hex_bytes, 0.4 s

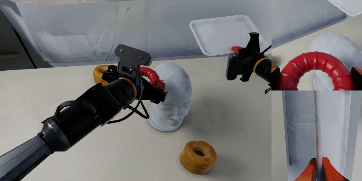R 355 492 555, -17 37 91, -7 -93 36, 8. L 21 420 366, 37 52 77, 90 0 -43, 93. Camera 727, 0 79 61, 100 0 0

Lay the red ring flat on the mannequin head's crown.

800800800800800800FFF9519169B680180980179F
